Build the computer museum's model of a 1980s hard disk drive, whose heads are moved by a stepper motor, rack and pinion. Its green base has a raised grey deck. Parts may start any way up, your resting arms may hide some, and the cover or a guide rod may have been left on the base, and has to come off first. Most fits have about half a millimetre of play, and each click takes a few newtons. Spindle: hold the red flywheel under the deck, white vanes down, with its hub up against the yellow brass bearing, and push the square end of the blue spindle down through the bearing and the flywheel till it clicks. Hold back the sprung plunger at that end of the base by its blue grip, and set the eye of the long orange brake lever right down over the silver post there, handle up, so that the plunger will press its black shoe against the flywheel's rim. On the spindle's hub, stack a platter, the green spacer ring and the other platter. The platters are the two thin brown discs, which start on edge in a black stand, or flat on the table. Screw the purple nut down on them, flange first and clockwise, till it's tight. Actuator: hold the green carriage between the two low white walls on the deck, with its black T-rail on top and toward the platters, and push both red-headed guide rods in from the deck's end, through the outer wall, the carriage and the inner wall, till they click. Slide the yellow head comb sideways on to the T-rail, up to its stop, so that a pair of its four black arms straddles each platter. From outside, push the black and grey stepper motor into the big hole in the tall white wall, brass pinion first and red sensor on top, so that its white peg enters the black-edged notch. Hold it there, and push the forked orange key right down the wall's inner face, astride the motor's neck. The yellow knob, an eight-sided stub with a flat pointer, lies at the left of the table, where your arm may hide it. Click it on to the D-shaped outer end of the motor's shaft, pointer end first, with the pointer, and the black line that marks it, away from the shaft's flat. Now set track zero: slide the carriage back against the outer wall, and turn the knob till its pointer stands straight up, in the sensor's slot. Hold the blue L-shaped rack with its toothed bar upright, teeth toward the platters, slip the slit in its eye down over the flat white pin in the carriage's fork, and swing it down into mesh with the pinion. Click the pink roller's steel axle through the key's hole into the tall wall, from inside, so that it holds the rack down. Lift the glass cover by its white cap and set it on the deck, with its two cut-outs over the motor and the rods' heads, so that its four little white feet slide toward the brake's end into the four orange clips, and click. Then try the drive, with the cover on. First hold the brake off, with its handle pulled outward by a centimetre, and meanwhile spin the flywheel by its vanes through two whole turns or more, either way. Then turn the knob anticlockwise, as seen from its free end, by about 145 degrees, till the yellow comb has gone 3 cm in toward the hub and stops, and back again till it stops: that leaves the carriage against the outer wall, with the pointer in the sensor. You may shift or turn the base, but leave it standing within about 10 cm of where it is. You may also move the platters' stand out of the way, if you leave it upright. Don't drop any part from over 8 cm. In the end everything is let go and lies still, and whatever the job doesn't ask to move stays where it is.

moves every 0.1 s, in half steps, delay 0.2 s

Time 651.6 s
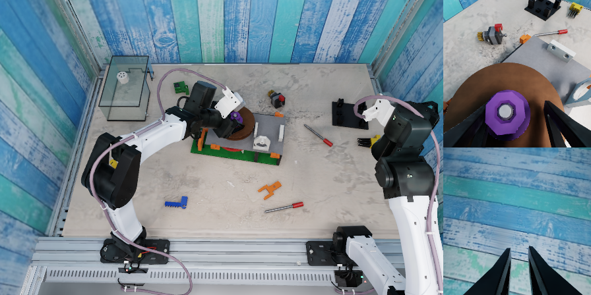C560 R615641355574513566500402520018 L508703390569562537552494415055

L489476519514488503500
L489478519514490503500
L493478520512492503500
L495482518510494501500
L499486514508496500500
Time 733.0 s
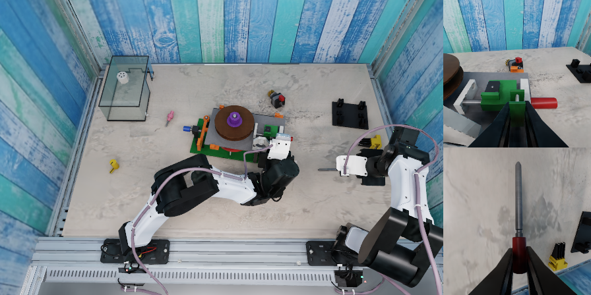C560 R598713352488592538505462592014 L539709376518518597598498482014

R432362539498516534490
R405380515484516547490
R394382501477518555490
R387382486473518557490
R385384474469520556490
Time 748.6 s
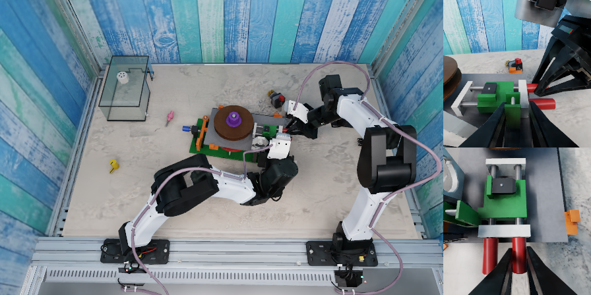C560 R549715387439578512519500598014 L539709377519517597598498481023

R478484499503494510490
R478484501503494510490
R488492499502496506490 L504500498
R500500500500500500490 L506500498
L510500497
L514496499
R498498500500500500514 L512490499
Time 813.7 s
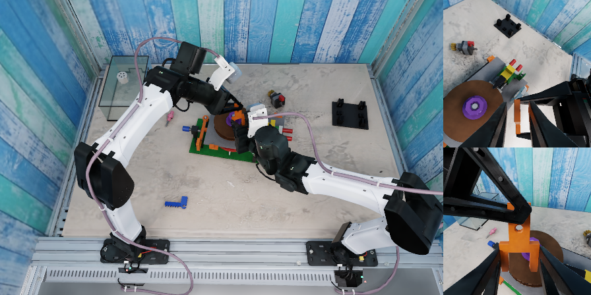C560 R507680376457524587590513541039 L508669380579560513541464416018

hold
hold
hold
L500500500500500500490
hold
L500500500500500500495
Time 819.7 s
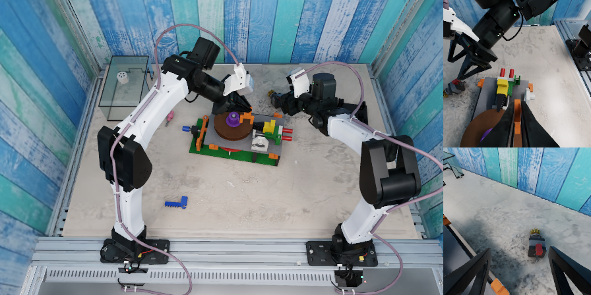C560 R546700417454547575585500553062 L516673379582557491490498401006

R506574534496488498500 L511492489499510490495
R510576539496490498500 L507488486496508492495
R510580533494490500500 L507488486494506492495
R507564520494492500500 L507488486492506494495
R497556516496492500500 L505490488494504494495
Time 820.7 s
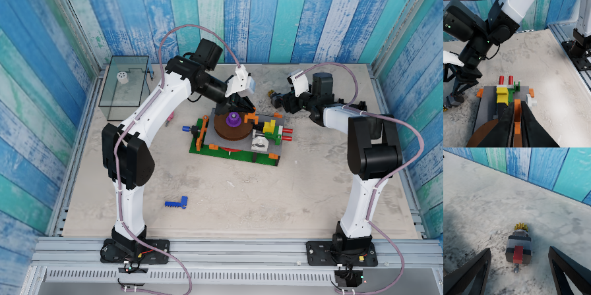C560 R551716429454551572584499554062 L518673379584552486483501402006

R490554503494494502500
R492554502492494502500
R490550501492494502500
R490544499494494502500
R492542496494494502500
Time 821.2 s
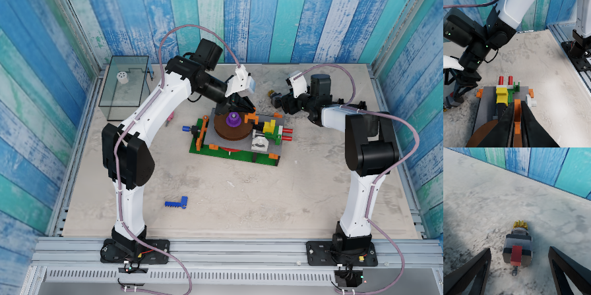C560 R551719430454552572584500554062 L518673378584552486483501401006

R492542494494494502500
R492544494494494502500
R492544494492494502500
R492540492492494502500
R494524494496496500500
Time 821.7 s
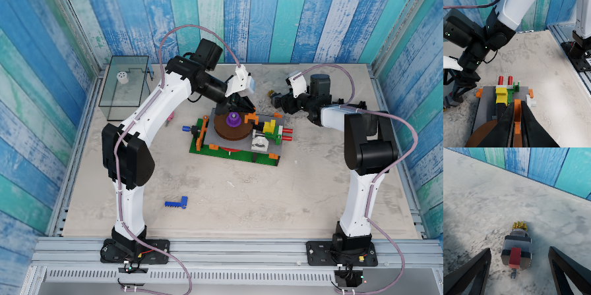C560 R550721431454552572584500554062 L518673378584552486483500401006

R496508496
R498502496
R498502496
R498504496
R500504496
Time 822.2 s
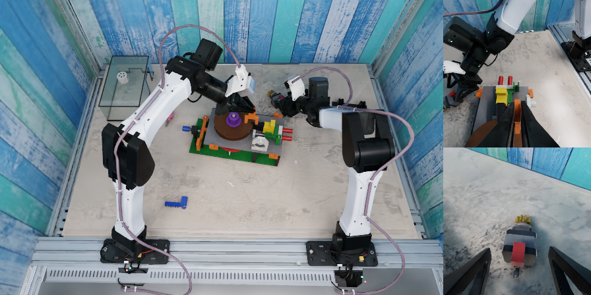C560 R550724430452553570583502556062 L518673378584552486483500401006

R502504496
R502504496
R500504496
R500504496
R500504496
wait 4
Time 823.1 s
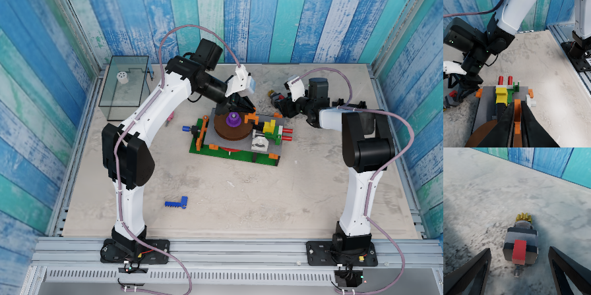C560 R550725430452554569583502556062 L518673378584552486483500401006

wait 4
R499510510
R497520518504502498500
R497524522
R497530522
R495524522
R493514524
R491510526
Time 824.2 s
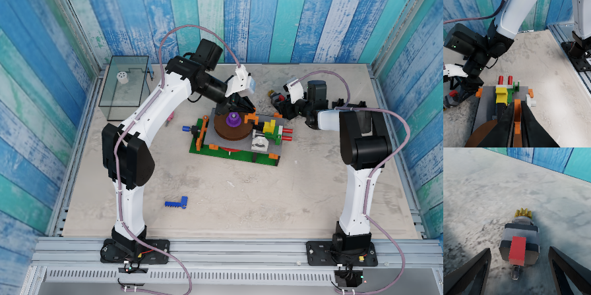C560 R550729430452554569583502556062 L518673378584552486483500401006

R491506526504502500500
R491506526502500500500
R491506524
R491502522
R491502516
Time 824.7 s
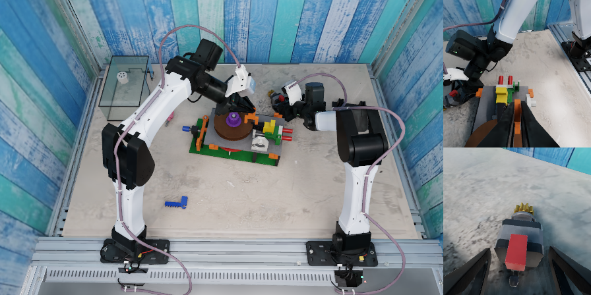C560 R549733431452554569583502556062 L518673378584552486483500401006

R493498516
R493496516
R493496516
R493496518
R493496514
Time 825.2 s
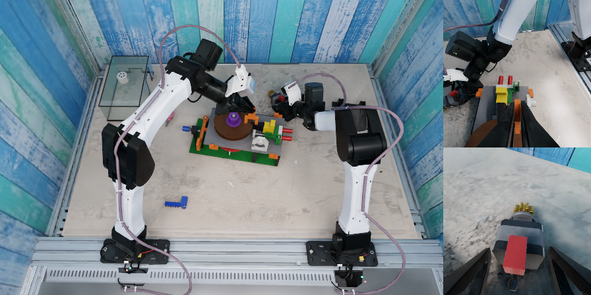C560 R549733432452555569583502556062 L518673378584552486483500401006

R498498508
hold
hold
hold
R502502502500502500477
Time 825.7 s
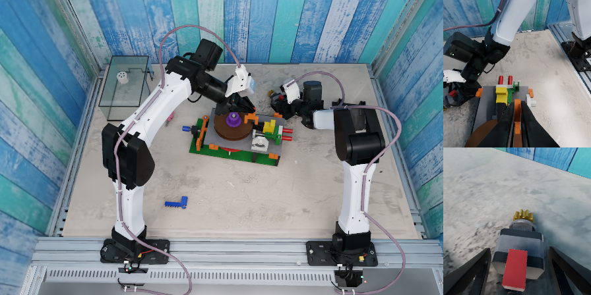C560 R548733434452554569583501556062 L518673378584552486483500401006

R502500500500502500477
R500500500500500500488
R500500500500500500495
R500500500500500500495
R500500500500500500495
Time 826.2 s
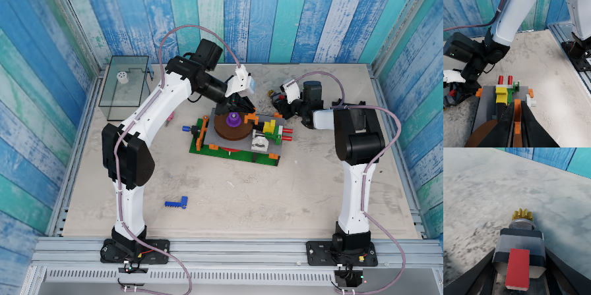C560 R548733434453554570583501556044 L518673378584552486483500401006

R500500500500500500460
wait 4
R502494494494500500490
R503488490490502499490
R502452496494502500490
R502418502500504500490
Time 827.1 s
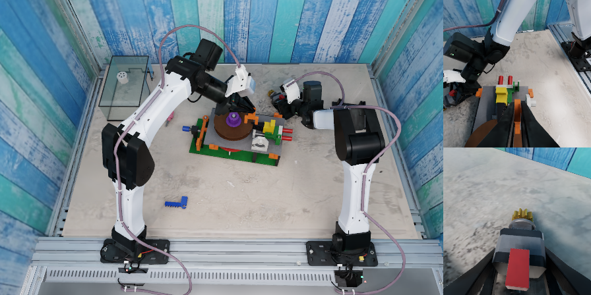C560 R548733434453554570583501556044 L518673378584552486483500401006

R508374506500516498490
R513330513500530496490
R509336514506526496490
R513316511510534497490
R524320497508542496490
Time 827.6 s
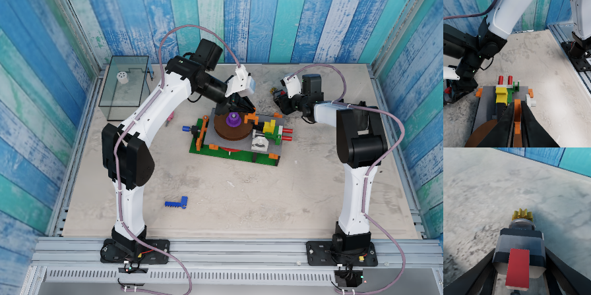C560 R549726435460560569587502549044 L518673378584552486483500401006

R535318482504550496490
R531348482506538498490
R537336474510540499490
R546336458508546496490
R538364460506536496490
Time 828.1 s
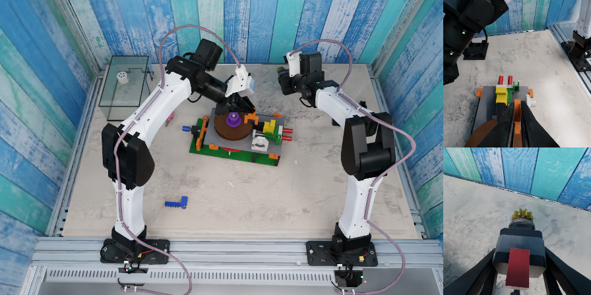C560 R551702436478560577596499529044 L518673378584552486483500401006

R541346448510540499490
R530370429506534500490
R523390407500532500490
R512406392496528502490
R511424410498522502490
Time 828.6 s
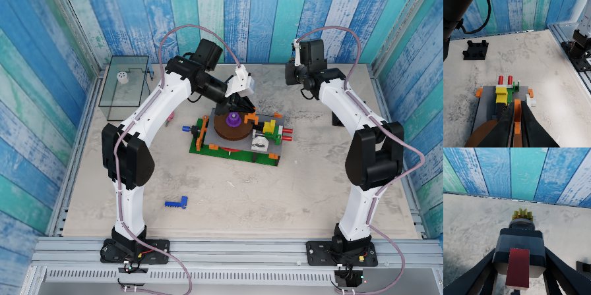C560 R555687430496563578600496508044 L518673378584552486483500401006

R507442410496516502490
R503456406496512502490
R493462394494508504490
R497464408498506502490
R503466408498506502490
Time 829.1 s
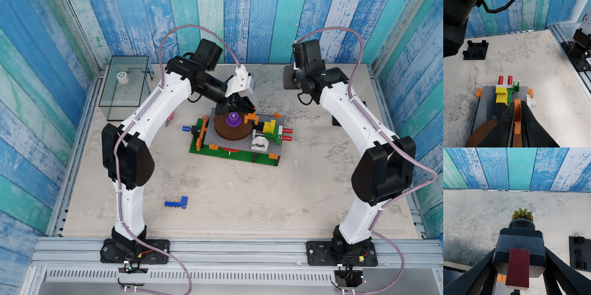C560 R552680415502567574600497500044 L518673378584552486483500401006

R509472404496506500490
R510478392494506500490
R511476408496506500490
R517478407496508498490
R523484403496508498490
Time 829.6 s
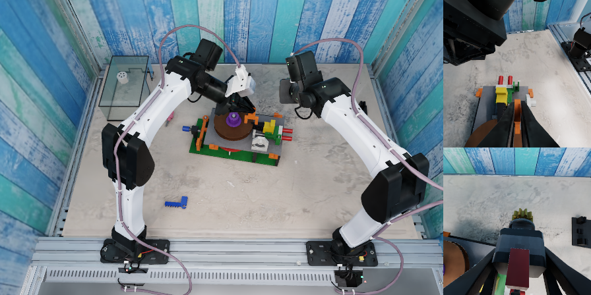C560 R547678400500571570600499501044 L518673378584552486483500401006

R524492389492508496490
R525488407494506496490
R531488409496508496490
R537496406496508494490
R540502390492508494490
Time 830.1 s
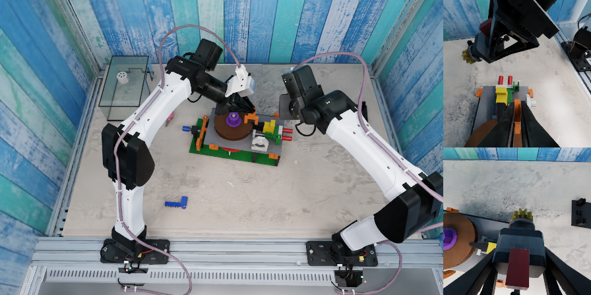C560 R546677385500574567600499501044 L518673378584552486483500401006

R537498408496506494490
R545498412496508494490
R551506408497508490490
R555512397493508490490
R550508414495508490490
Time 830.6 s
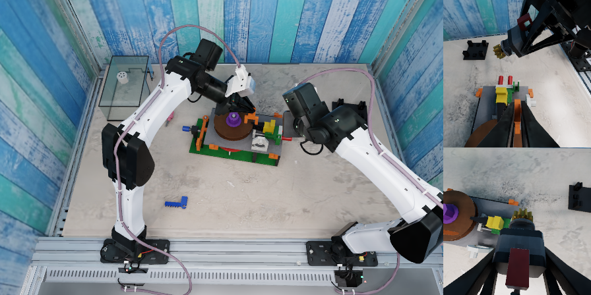C560 R547678371500577564600499501044 L518673378584552486483500401006

R560510417497508490490
R564518415497508486490
R571524402495508486490
R564516421497508486490
R572518426499508486490
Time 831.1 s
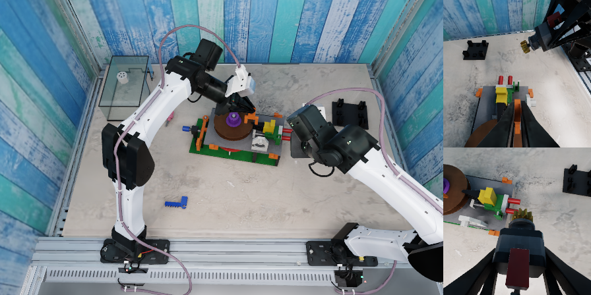C560 R552680356502579561600497501044 L518673378584552486483500401006

R578524426499508484490
R586532414497506482490
R578522430499508482490
R583526436501510482490
R589532438505510482490
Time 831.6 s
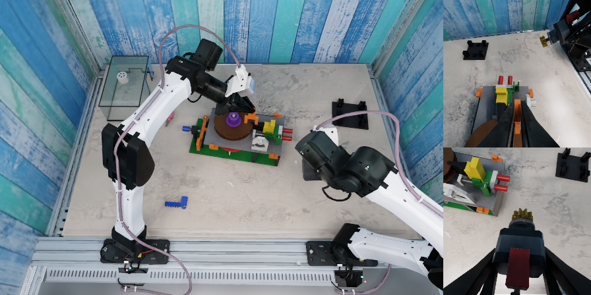C560 R559683343504580560600494502044 L518673378584552486483500401006

R595536437505510482490
R577538450509504482490
R554544467513500481490
R514536499517504481490
R489516525523510485490
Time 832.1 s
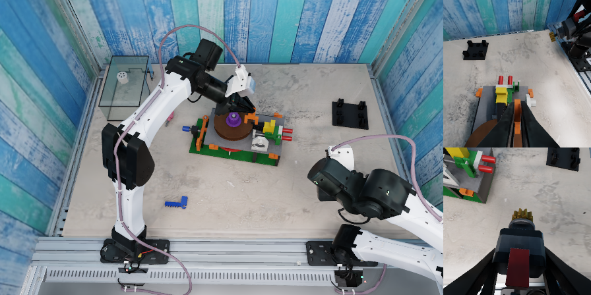C560 R567689332505579561600492502044 L518673378584552486483500401006

R469500549527518489490
R474496545526516491490
R466496542528514497490
R460494542530514500490
R450494547534514500490
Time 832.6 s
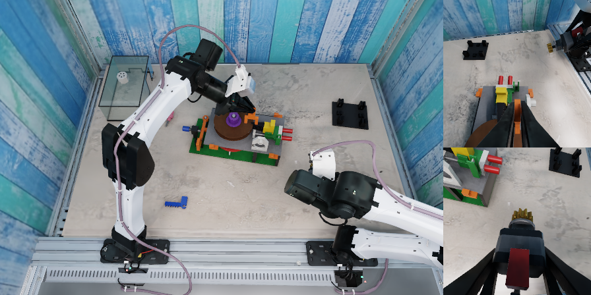C560 R559694336511574566599485499044 L518673378584552486483500401006

R464492540530514500490
R460492538532512504490
R456488536536512506490
R444494539538512504490
R458490534532510504490
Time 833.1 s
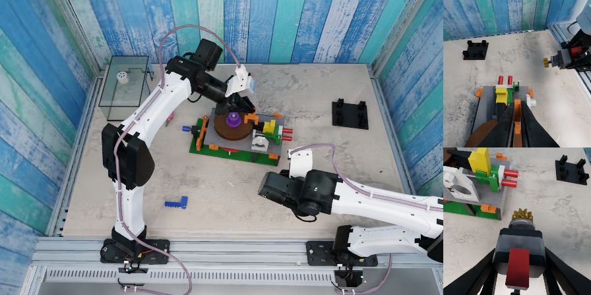C560 R547697342514567573599487493044 L518673378584552486483500401006

R456488532536510508490
R450488531539510512490
R440498531542510510490
R453494528538510508490
R455488528539510514490
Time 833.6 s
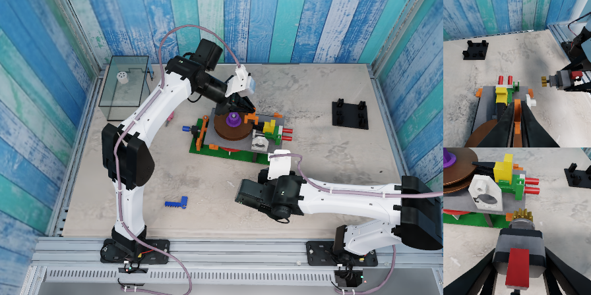C560 R534703347515558580599491488044 L518673378584552486483500401006

R457482526539508516490
R459486524537508514490
R471484521534506510490
R485484521526504503490
R499484522522504497490
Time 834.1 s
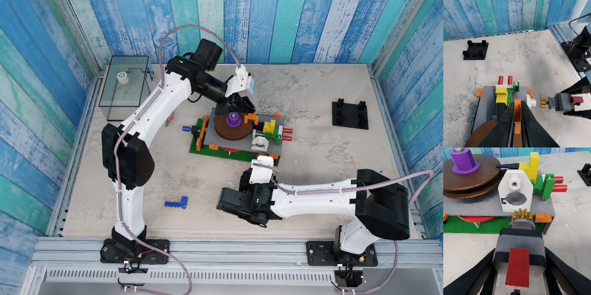C560 R522709350513548587599502485044 L518673378584552486483500401006

R507492520516502491490
R515492517515502485490
R523492515513502483490
R533494518511504481490
R539498520511504479490
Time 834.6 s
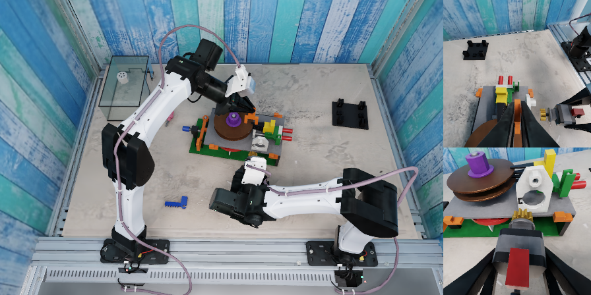C560 R516711352508544589599510486044 L518673378584552486483500401006

R547502518509506476490
R549504517509506476490
R545500512509506478490
R542498508509506478490
R540494506509506480490
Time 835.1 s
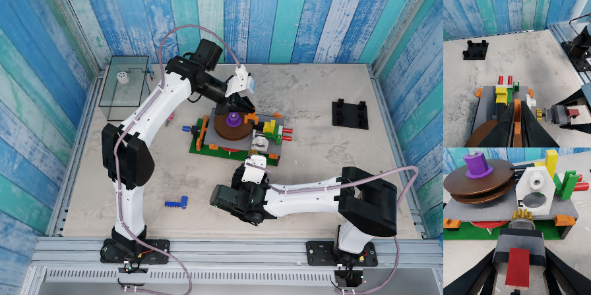C560 R517712354509543590599509486044 L518673378584552486483500401006

R538494506509506480490
R538492506509506480490
R538492506509504480490
R536492506507504482490
R528492503505504486490
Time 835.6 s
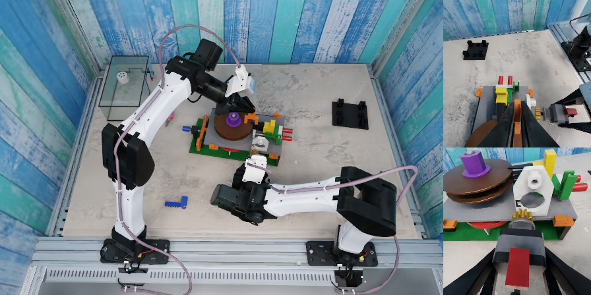C560 R518712354511542590599507485044 L518673378584552486483500401006

R514488503504502494490
R508488500
R504490498
R502494498
R502494498
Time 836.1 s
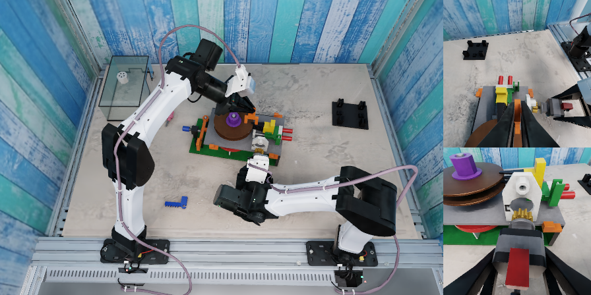C560 R521712355515539591599500484044 L518673378584552486483500401006

R500494498
hold
hold
hold
hold
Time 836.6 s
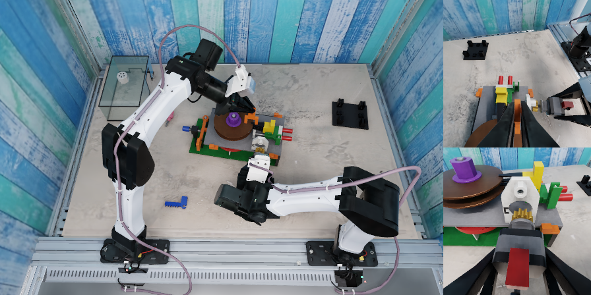C560 R522711355515538591599501484044 L518673378584552486483500401006

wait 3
R496502500
R496502502500498500490
R496502502
R496502504500496500490
R496500504
R494498506
R492496508502496504490
R492498508502496504490
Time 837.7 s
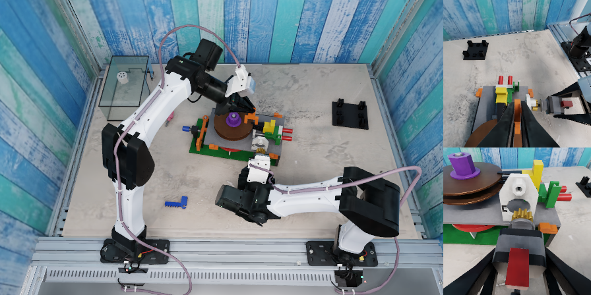C560 R523712355515538591599498485044 L518673378584552486483500401006

R494498508500496504490
R492496508500496506490
R492496508500496506490
R490498507500496506490
R490500507500494504490
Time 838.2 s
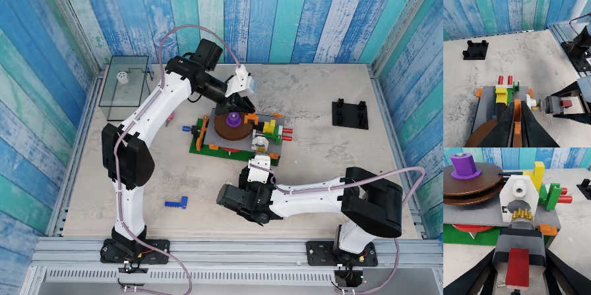C560 R523711355514538592599497486044 L518673378584552486483500401006

R492502506498494504490
R496502504
R496500504
R496500502500496502490
hold
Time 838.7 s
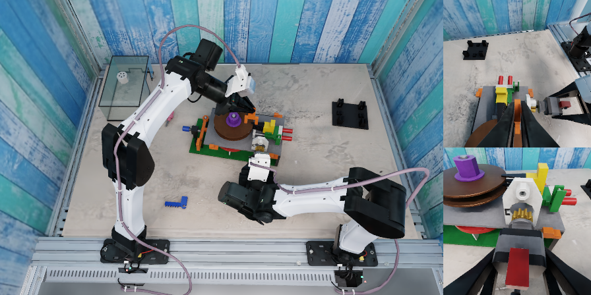C560 R522711356511538592599498489044 L518673378584552486483500401006

R500502502
R500502502
hold
hold
hold
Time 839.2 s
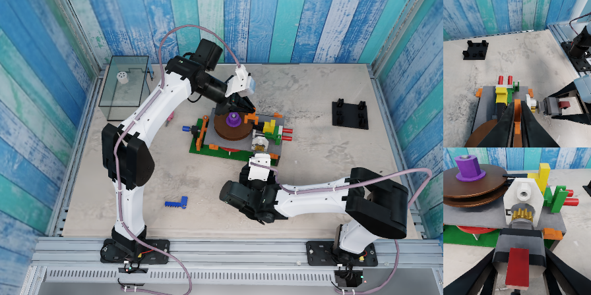C560 R522711357510538592600498490044 L518673378584552486483500401006

hold
hold
hold
R500498502
R498498504
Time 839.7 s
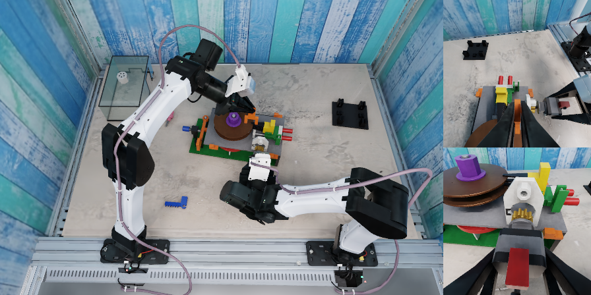C560 R522711357509538592600499490044 L518673378584552486483500401006

R498498506
R498498506
R498498506
R498500506500498502490
R498500506
R500500504
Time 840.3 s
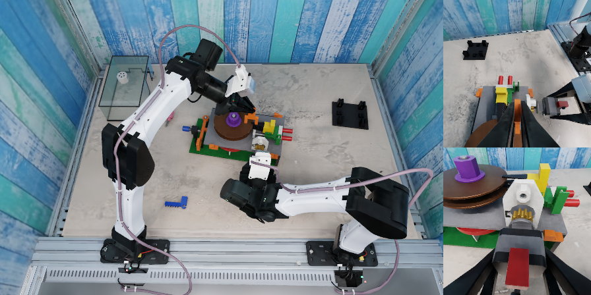C560 R522711358509538592600499490044 L518673378584552486483500401006

hold
hold
hold
hold
hold
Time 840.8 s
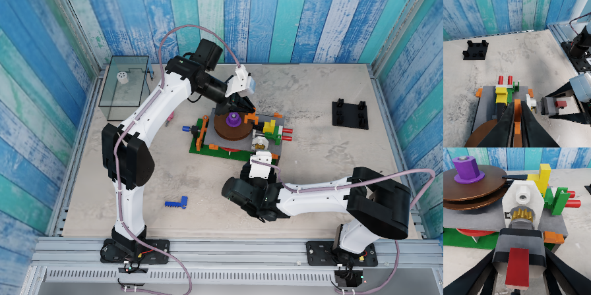C560 R523711358509538592600499491044 L518673378584552486483500401006

hold
hold
R498498508
R495498516502498502490
R495498516
R497498514
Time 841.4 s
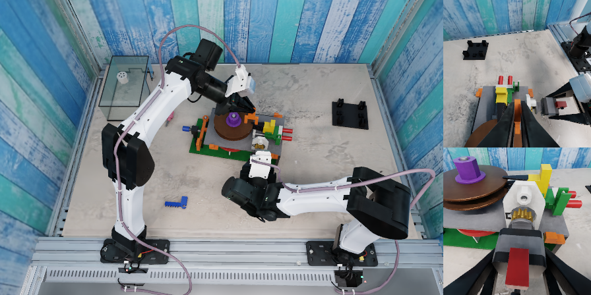C560 R522711359508538592600500491044 L518673378584552486483500401006

R497498514
R497498512
R499500510500500500490
R498500508
R498500508
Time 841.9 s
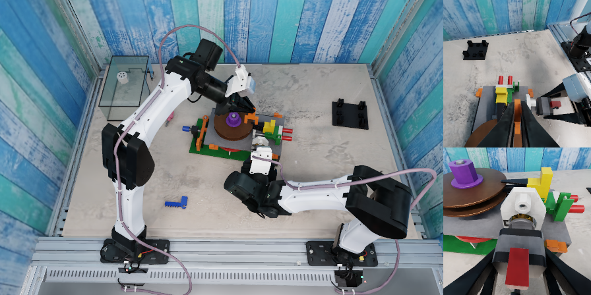C560 R523711362508538592600500491044 L518673378584552486483500401006

R498500508
R498502508
R500502506
R500502504
R498502502
